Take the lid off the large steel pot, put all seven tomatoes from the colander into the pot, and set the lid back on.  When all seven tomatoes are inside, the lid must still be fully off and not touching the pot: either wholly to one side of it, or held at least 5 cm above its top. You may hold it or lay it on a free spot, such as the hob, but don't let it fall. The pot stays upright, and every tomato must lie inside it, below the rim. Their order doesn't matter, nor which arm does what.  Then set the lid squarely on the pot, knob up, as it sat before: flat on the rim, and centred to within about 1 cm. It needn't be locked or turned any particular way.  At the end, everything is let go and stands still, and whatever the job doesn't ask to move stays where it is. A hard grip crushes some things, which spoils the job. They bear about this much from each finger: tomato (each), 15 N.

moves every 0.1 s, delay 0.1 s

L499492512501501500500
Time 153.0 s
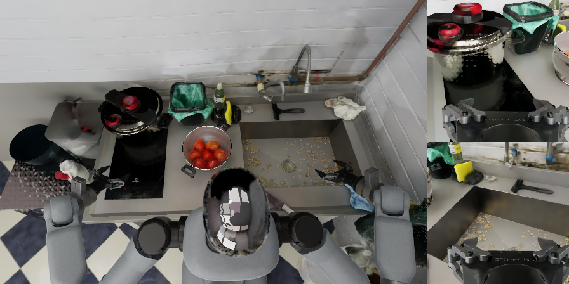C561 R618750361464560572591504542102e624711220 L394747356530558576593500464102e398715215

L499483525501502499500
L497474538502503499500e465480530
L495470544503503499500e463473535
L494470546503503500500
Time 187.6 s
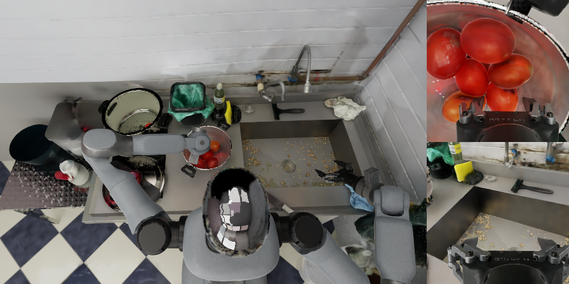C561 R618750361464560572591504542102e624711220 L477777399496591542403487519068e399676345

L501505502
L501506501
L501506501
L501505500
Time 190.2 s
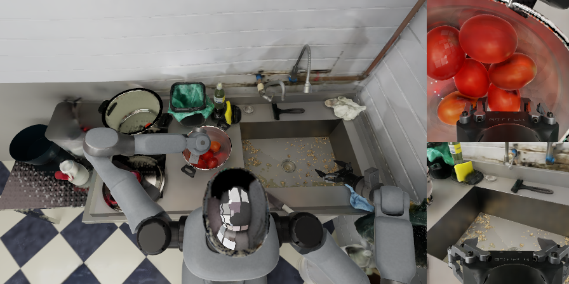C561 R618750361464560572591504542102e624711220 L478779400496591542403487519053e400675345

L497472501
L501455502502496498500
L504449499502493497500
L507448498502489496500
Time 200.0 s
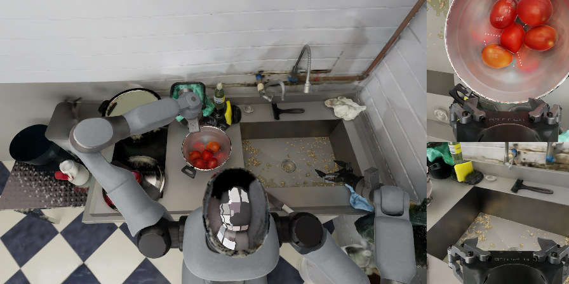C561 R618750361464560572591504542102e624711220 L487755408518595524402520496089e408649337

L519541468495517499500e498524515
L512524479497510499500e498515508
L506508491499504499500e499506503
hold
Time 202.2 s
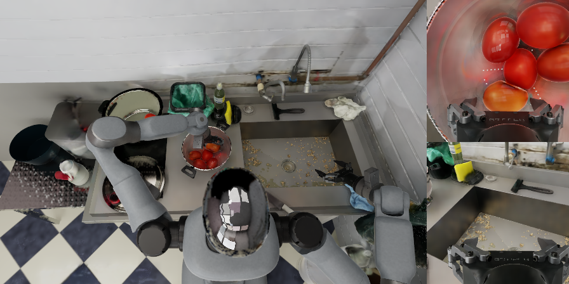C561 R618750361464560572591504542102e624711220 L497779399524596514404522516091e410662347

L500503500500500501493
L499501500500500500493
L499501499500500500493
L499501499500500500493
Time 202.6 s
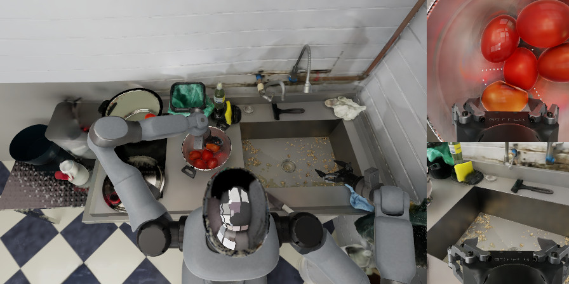C561 R618750361464560572591504542102e624711220 L497780399524596514404522516082e410663348

L500502499500500500493
L500501500500500500493
L500501500500500500493
L500501500500500500495
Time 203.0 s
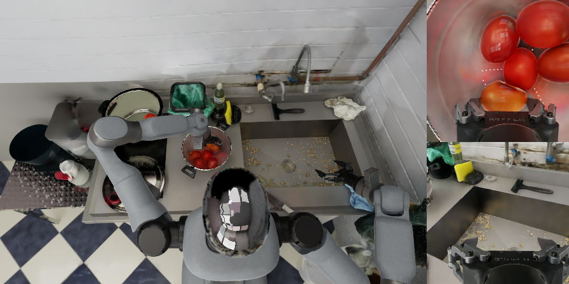C561 R618750361464560572591504542102e624711220 L497780399524596514404522516078e410663347

L500501500499500500506
L498486500
L497471501
L495452502502495500500
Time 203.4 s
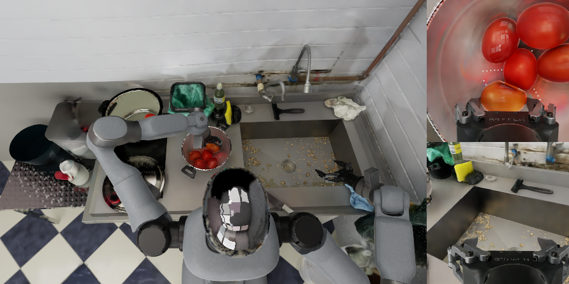C561 R618750361464560572591504542102e624711220 L496777398524596512404522516077e410661346

L495442500502490500500
L491441499502486500500e494467473
L486445500503482501500
L475452505503481501500
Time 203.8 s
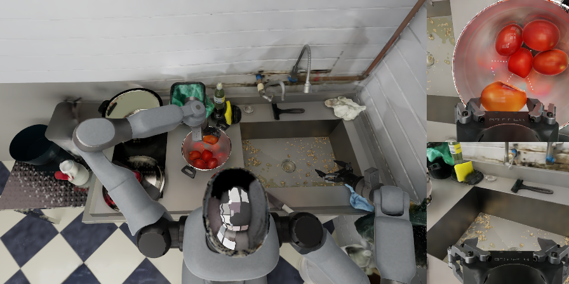C561 R618750361464560572591504542102e624711220 L493755398520596518402521498077e407650337

L470457509503482501500
L462461517502481501500
L459463521502481500500
L455464525503480500500
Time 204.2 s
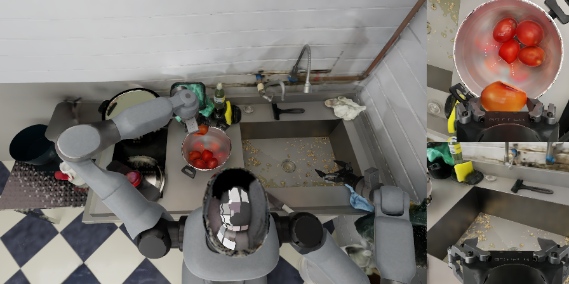C561 R618750361464560572591504542102e624711220 L479739402513596525406519472077e403643327

L456465524503480500500
L456464524503480500500
L455464524502480500500
L455464524502480500500
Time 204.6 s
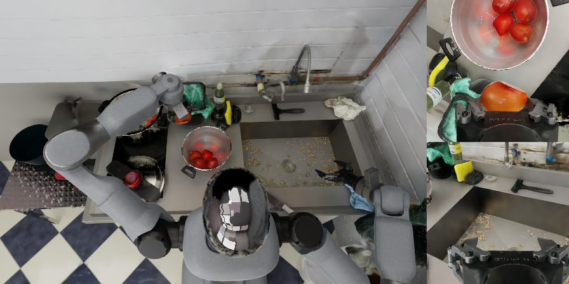C561 R618750361464560572591504542102e624711220 L460725411504595530417520447077e400641321

L455464525503480500500
L455464524503480500500e512483492
L455463524503480501500e518480494
L453462525503480501500
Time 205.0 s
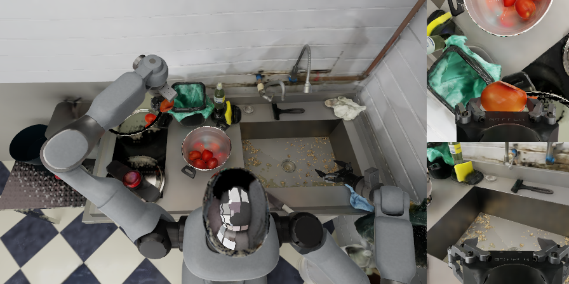C561 R618750361464560572591504542102e624711220 L442712419494595532436521426077e402637318

L454463524502480500500
L454464524503479500500e523487506
L455464524503479501500e528486508
L457465521503482501500
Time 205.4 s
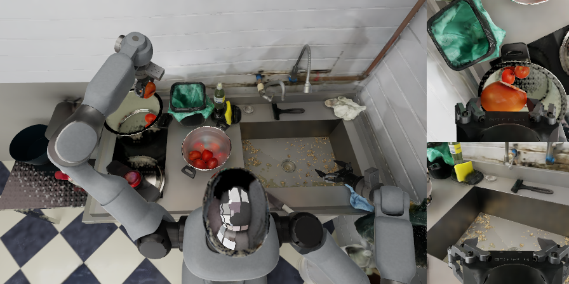C561 R618750361464560572591504542102e624711220 L424699428484594530459522411077e409632320

L463470519503485500500
L479483511502491500500e514497508
L494493505501497500500e510495502
L500497501
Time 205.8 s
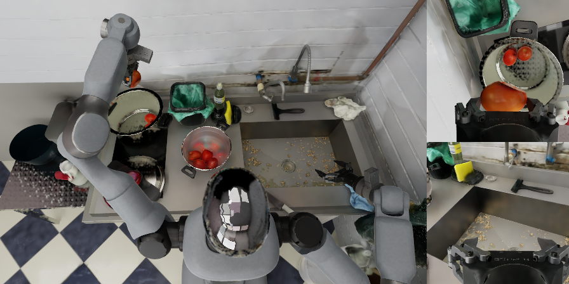C561 R618750361464560572591504542102e624711220 L412690434478593529475523406077e416630324

L500497500
L500497500
L500497500
hold
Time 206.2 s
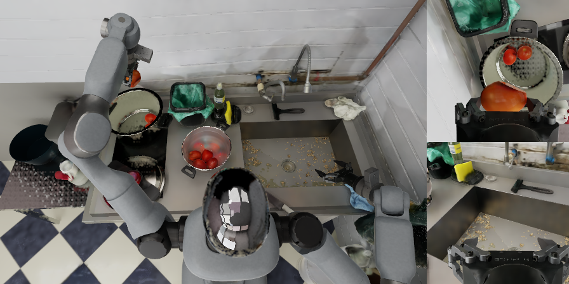C561 R618750361464560572591504542102e624711220 L412690434477593529475523406077e417630324

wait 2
L498508506e499503504
L491533519500502500500e496513515
L482569533499503501500e492527528
L473600537498504501500e488540536
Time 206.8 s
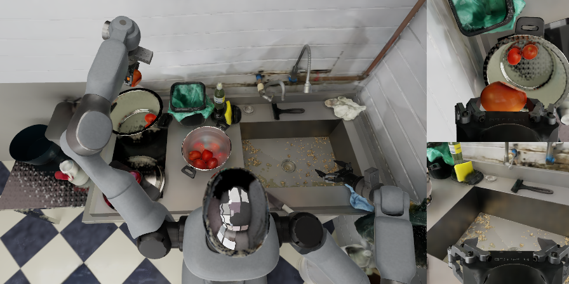C561 R618750361464560572591504542102e624711220 L410698440478592531472525407077e416634328

L469620533497505501500e487548538
L468629523497506501500e486554535
L471628511497506501500e487555529
L476616499496505500500e488551522
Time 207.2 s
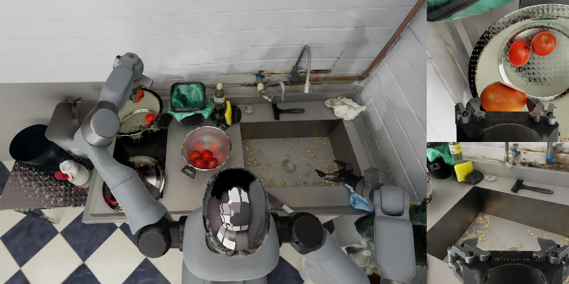C561 R618750361464560572591504542102e624711220 L398746453479593531464523410077e411652342

L482591493497505499500e491541515
L489555493498503499500e494525507
L494520496e498510502
L500502501
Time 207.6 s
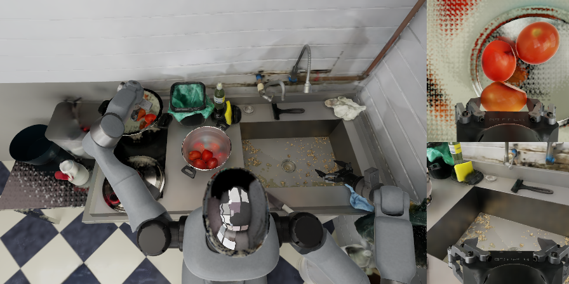C561 R618750361464560572591504542102e624711220 L392778451481594529459519411077e407667348

hold
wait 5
L500505501
L499510502
L498514501
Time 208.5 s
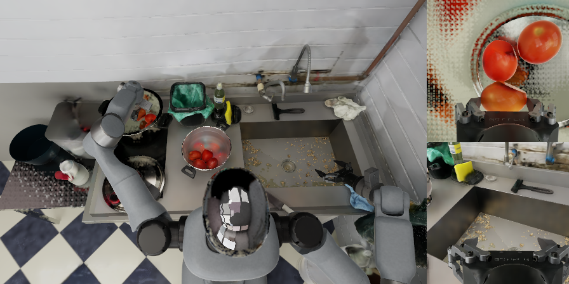C561 R618750361464560572591504542102e624711220 L392779452482594529459520411077e408668348

L499515500
L501511499500500500514
L502506500500500500513
L502489497500500500509
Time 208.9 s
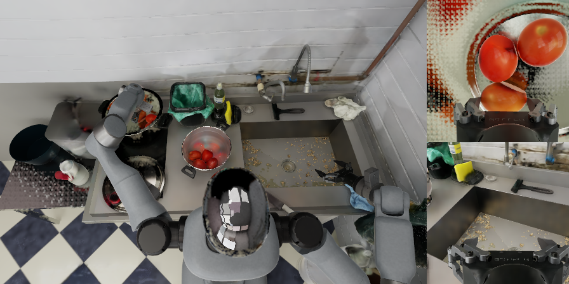C561 R618750361464560572591504542102e624711220 L391783452482594530459520411084e408670349

L503475494
L504459491500501500500
L505453487
L514454483499503498500
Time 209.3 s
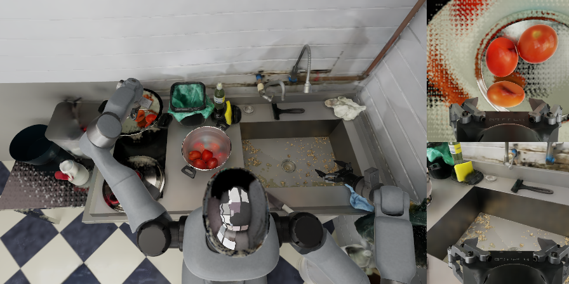C561 R618750361464560572591504542102e624711220 L393770450482594530459521411089e406663344

L523458480499505497500
L531465475499505497500
L537469473499504497500
L540473472499504497495
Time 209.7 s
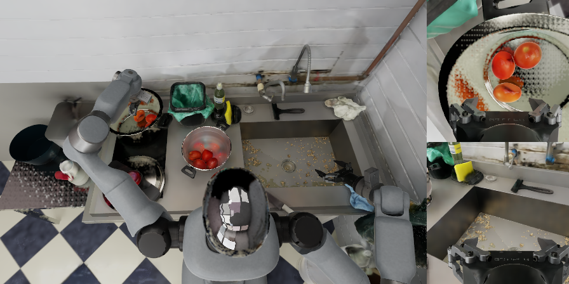C561 R618750361464560572591504542102e624711220 L403752443487594531455522414089e403651335

L540474473499505498495
L540474472499505498495
L540473472499504497500
L539472473499504497500
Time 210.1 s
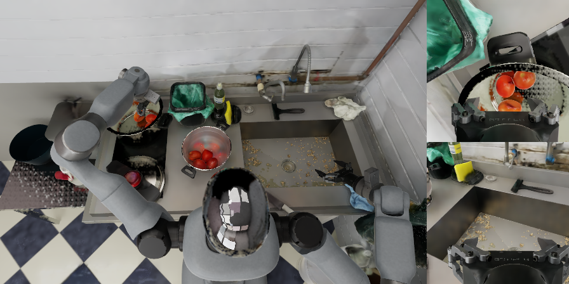C561 R618750361464560572591504542102e624711220 L420740432492595531450523416084e402643326

L538472473499504498500
L538472473499504498500
L539472474499505498500
L539472474500504498495
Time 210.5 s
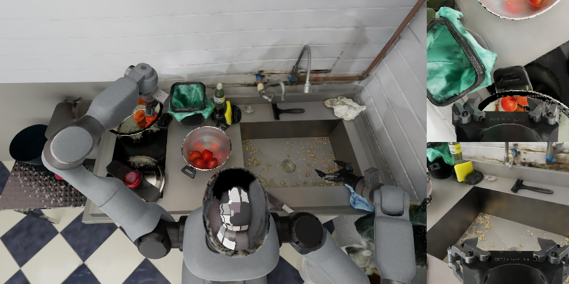C561 R618750361464560572591504542102e624711220 L436727422498595530447525419084e402637318

L539472474500504498495
L538472474499505498495
L537472474499504498500
L538471475500504498500
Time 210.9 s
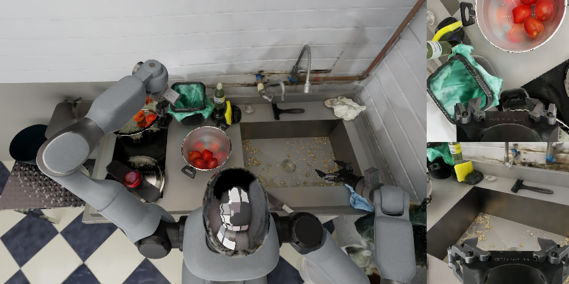C561 R618750361464560572591504542102e624711220 L452715412504595530443526422078e405631312

L538471475500504498500
L532475478500503498500e514484485
L527479481500503498500e515484486
L512490490
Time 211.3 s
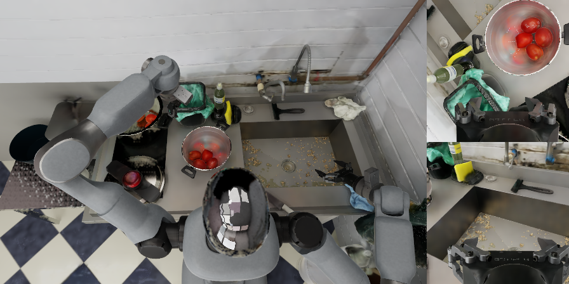C561 R618750361464560572591504542102e624711220 L468703402509595530440529425077e409626307

L502499497
L498503499
L498503499
L499503499
L499503499
L499502499
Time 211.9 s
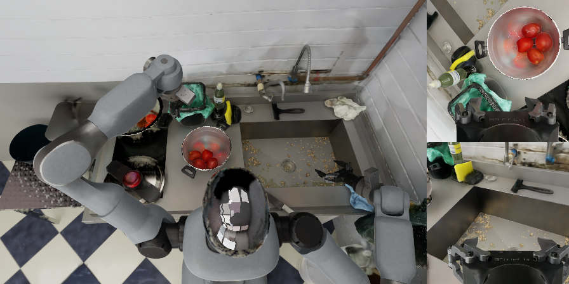C561 R618750361464560572591504542102e624711220 L470701401510595530440529426077e410624306

hold
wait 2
L500510501498499502500e505500506
L502535502493496505500e515501523
L504566500488492508500e527505544
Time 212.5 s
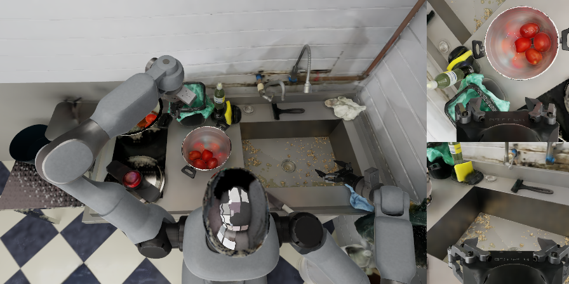C561 R618750361464560572591504542102e624711220 L470705401507596527440526424077e413625309

L506590493484490512500e537513559
L508603484482490514500e544523567
L509604474482492515500e546533567
L509593468485494514500e542538557
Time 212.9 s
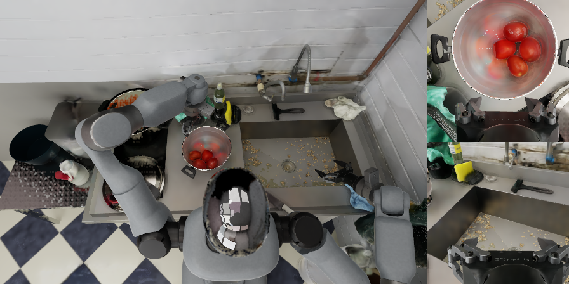C561 R618750361464560572591504542102e624711220 L472743396487599504449497414077e427631331

L508572469488496511500e534535543
L506543479493498506500e521523525
L503515493498499502500e508509509
hold
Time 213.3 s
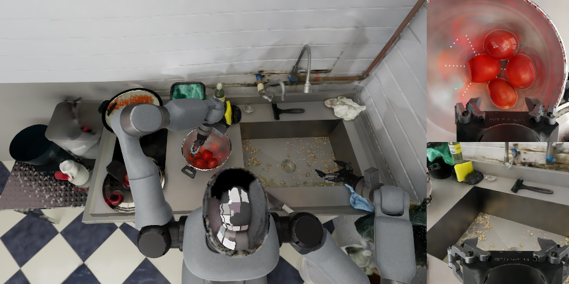C561 R618750361464560572591504542102e624711220 L475768385474596488455477413077e440643348

L500499502
L500499502
L500499502
L500499502
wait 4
L499502501501495500495
L498503501503491501495
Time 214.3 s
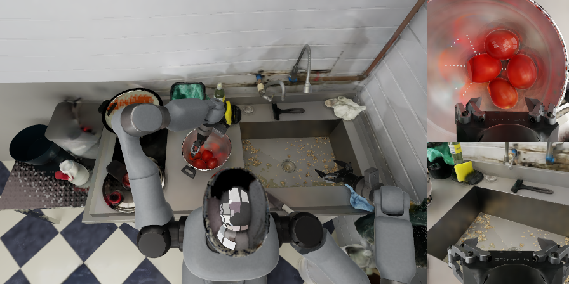C561 R618750361464560572591504542102e624711220 L475768386474596489457478413077e440643348

L497505500503490501493
L497506498502490501495
L496506498502489501500
L497506499502489501500
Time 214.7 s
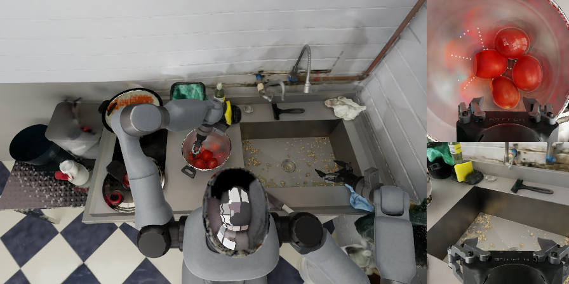C561 R618750361464560572591504542102e624711220 L474770386474596489471482406069e439643348

L497505499502490501500
L497505499502490501500e506496498
L496505499503490501500e509493497
L495505500502494501500
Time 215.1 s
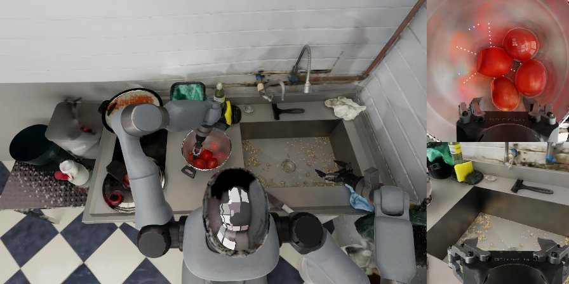C561 R618750361464560572591504542102e624711220 L473772386475596489486485402069e440644348

L497505498
L498506497e509497499
L498506497e512495498
L498504498
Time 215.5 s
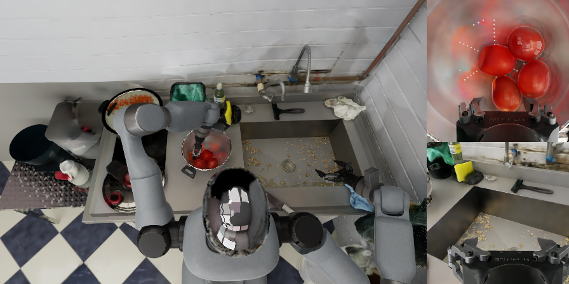C561 R618750361464560572591504542102e624711220 L472773386475596489490486401069e442643348

L498505498
L499506498
L499507497
L499506497e509498500
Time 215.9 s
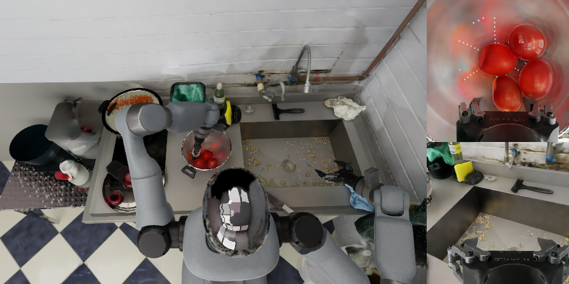C561 R618750361464560572591504542102e624711220 L472775386475596490490487401069e443642348

L498505497e510497499
L498504498
L498506498
L499507497
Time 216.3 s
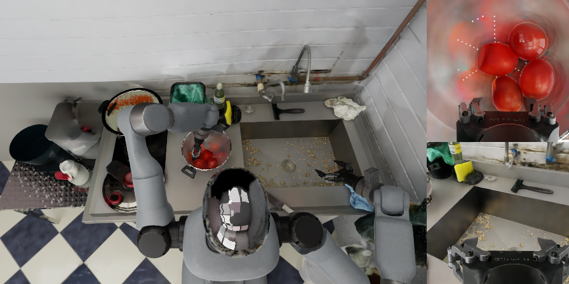C561 R618750361464560572591504542102e624711220 L471777386475596490490487401069e445642348

L499507497
L499506496
L499504496e505499500
L499503495e505499500
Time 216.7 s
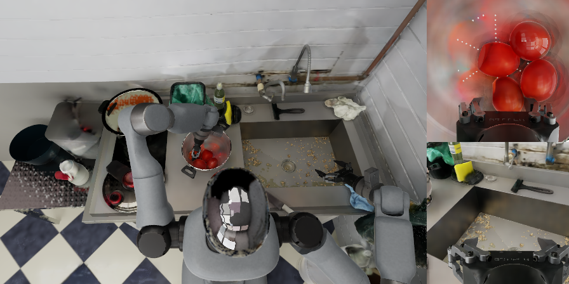C561 R618750361464560572591504542102e624711220 L471778387475596490490487401069e445643348

L500502496
L500502496
L500501496
L500501496
L501501497
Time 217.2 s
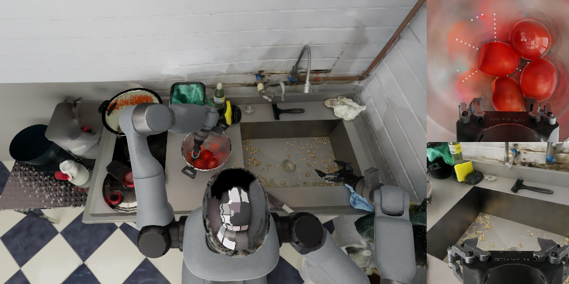C561 R618750361464560572591504542102e624711220 L470779386475596490490487401069e446642348

hold
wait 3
L500501500500500500495
L500500500500500500495
L500500500500500500493
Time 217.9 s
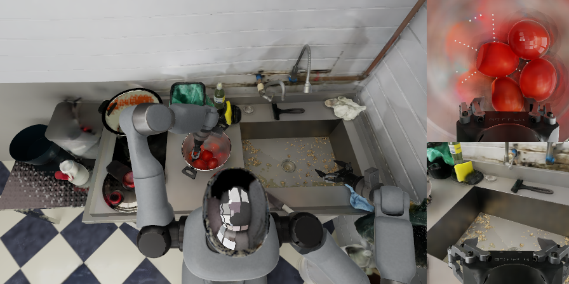C561 R618750361464560572591504542102e624711220 L471779385475596489490486401066e446642348

L500500501500500500493
L500500501500500500493
L500500501500500500493
L500500502501500500493
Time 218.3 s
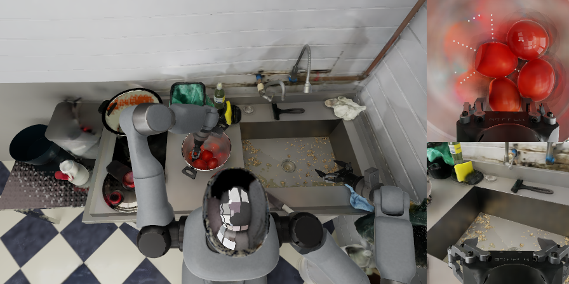C561 R618750361464560572591504542102e624711220 L471779385475596489490486402057e446642348

L500499502501500500493
L499499501500500500493
L499499501500500500493
L500499501500500500493
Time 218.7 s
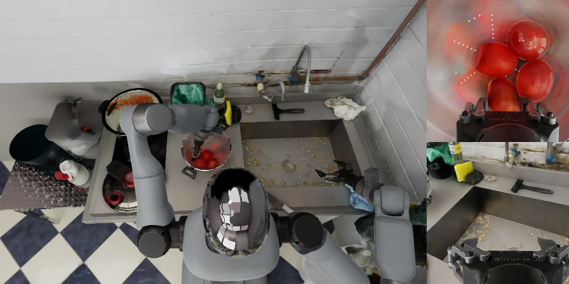C561 R618750361464560572591504542102e624711220 L471779385475596489490486402051e446642348

L500500501500500500493
L500500501500500500495
L500500500500500500506
L500484500
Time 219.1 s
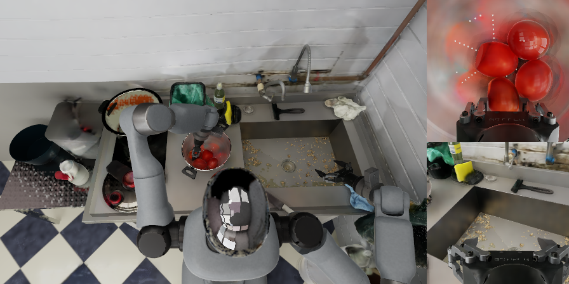C561 R618750361464560572591504542102e624711220 L471779385475596489490486402049e446641348

L500469499
L503453503503501500500
L506446503504501500500
L498444511505501499500
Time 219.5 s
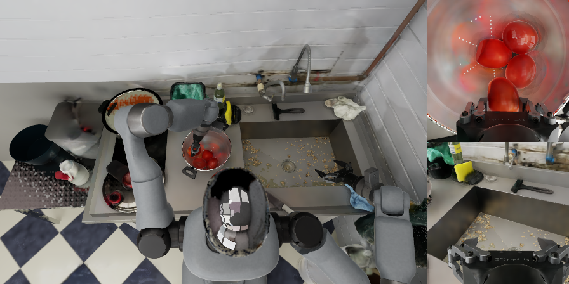C561 R618750361464560572591504542102e624711220 L471765385474596490490487401049e446634341

L488447518507501499500
L473455524507500499500
L465462527507500499500
L459466529506499500500
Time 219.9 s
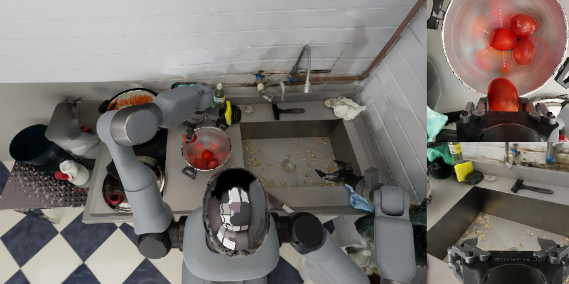C561 R618750361464560572591504542102e624711220 L464745393475597499487496401049e441625330

L461466529506500500500
L461466530507500499500
L460466529507499499500
L459466529506499499500
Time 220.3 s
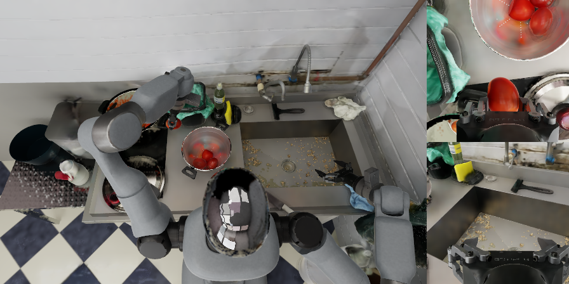C561 R618750361464560572591504542102e624711220 L447731404476597508487505401049e433623324

L460466530506500499500
L459465531507500499500
L460465530507500499500
L459465530507499500500
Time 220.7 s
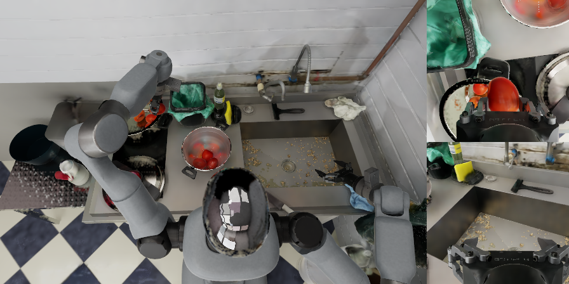C561 R618750361464560572591504542102e624711220 L431718416477596516486513402049e426623320

L459465530507499500500
L459465530507500499500
L458466530507500499500
L462469527506499499500e500504508
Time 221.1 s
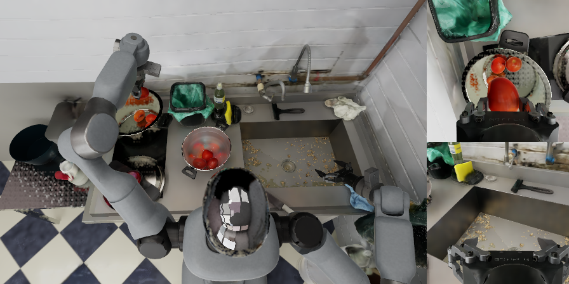C561 R618750361464560572591504542102e624711220 L414704428477594525485522403049e422625320

L468473524505499499500e504504509
L481483514503499501500
L494493505
hold
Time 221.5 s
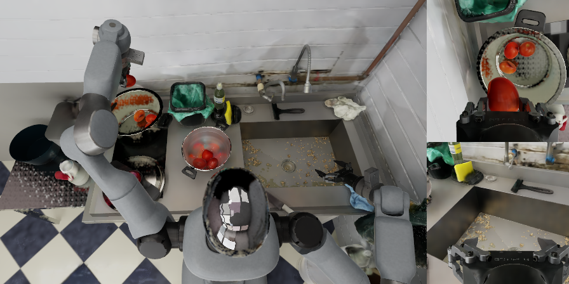C561 R618750361464560572591504542102e624711220 L403696435478593529486527405049e422627323

hold
hold
L497510505e497504504
L487538518500501499500e492515516
L474577528e484531530
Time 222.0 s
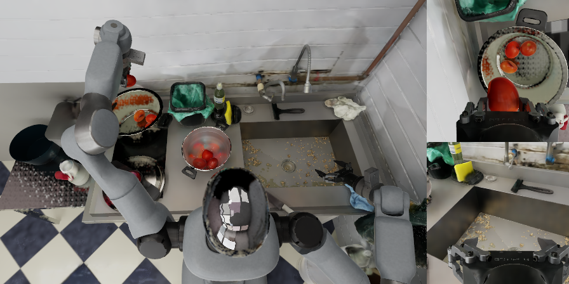C561 R618750361464560572591504542102e624711220 L403699437478593530485528405049e421629325

L460610528499501498500e478545537
L456628521e476554538
L453630508498501499500e477558533
L458619496e480555526
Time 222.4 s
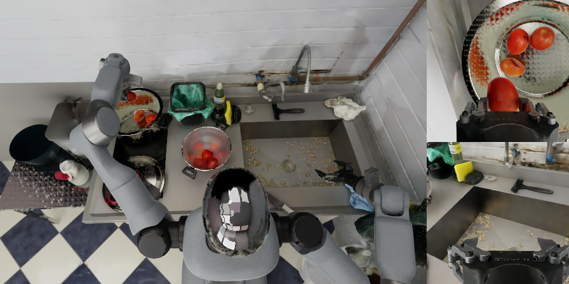C561 R618750361464560572591504542102e624711220 L387744448481593531484528405049e413646338

L464594489e483545516
L478557490499500500500e489529508
L492521496e496512503
L499501503
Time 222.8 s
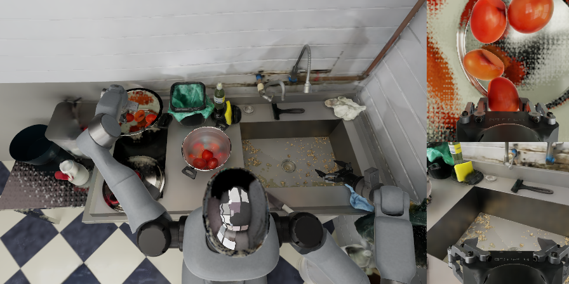C561 R618750361464560572591504542102e624711220 L375777444481594529484526405049e407662345

L500497503
L501499502
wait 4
L500504501
L499509502
